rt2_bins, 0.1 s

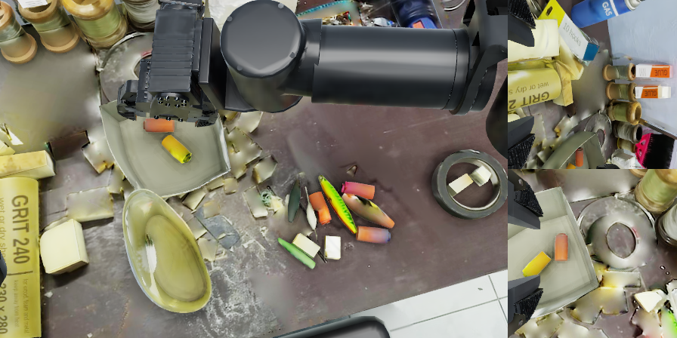R 492 45 92, 22 16 -96, -28 -93 -22, 58. L 374 331 144, 79 -22 -57, -26 -96 0, 82. Camera 167 -3 767, 30 -8 -95, -26 -97 0

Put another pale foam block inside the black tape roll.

0 119 121 128 127 130 125 86 128 128 128 128 128 128 0
